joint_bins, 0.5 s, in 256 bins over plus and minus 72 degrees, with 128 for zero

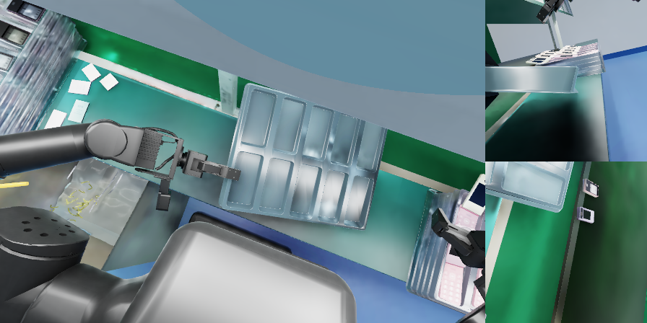R joints 19 -20 -39 -147 4 76 60, 356 -407 261, 77 21 -60, 26 -96 0, 107. L joints -13 74 -50 -123 -66 -27 16, 263 89 187, 14 -94 -30, 20 33 -92, 16. Camera 162 23 850, 20 8 -98, 36 -93 0

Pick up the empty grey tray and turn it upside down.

128 128 128 128 128 128 128 255 129 125 118 139 234 121 80 0
